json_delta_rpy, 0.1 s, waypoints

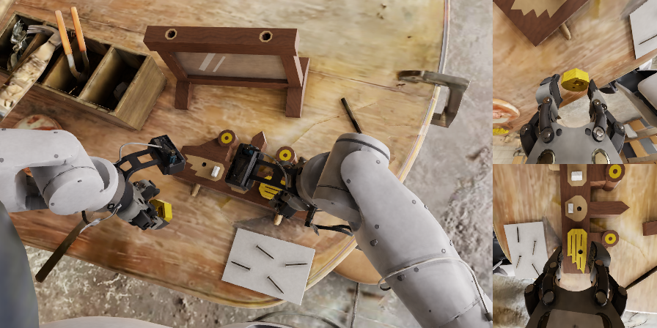R 373 24 55, 5 56 -82, 99 -11 -1, 49. L 279 236 71, 3 -10 -99, -61 -79 6, 49. Camera 179 -161 851, 26 30 -92, 27 -94 -23

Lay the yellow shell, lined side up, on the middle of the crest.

{"right": {"position": {"x": 7.7, "y": 1.3, "z": 44.2}, "rotation": {"roll": 0.8, "pitch": -0.7, "yaw": 0.1}, "grip": 0.42}, "left": {"position": {"x": 19.7, "y": -10.0, "z": 11.8}, "rotation": {"roll": -6.9, "pitch": -6.9, "yaw": 0.2}, "grip": 0.07}}
